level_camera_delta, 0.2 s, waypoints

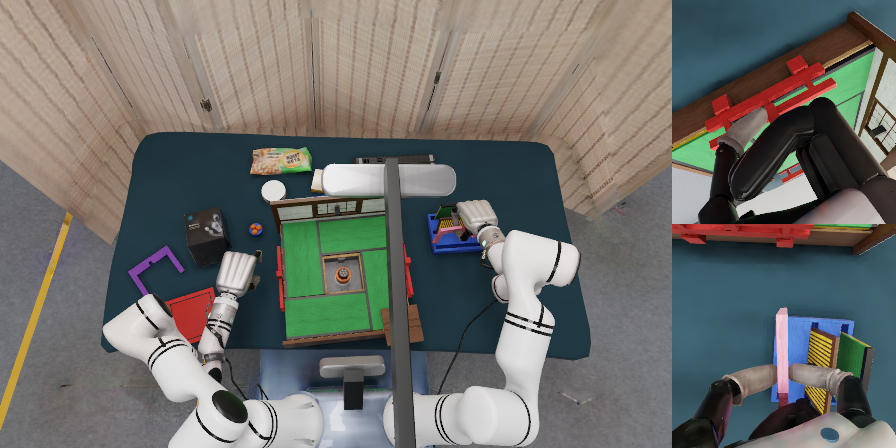R 339 1075 454, -12 99 -1, -14 -1 99, 7, tips 14 97 111, 5 110 146, -8 77 94, -25 82 77, -43 75 77. L -193 1097 344, 55 79 25, 15 -39 91, 31, tips 20 94 119, 44 121 142, 34 76 79, 51 74 70, 61 80 51. Camera 1238, 1 92 40, 100 -1 0

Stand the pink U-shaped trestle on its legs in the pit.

R405460476502475500493i500500500l500500500 L500501500500500500507t500500499i500499500m500500500
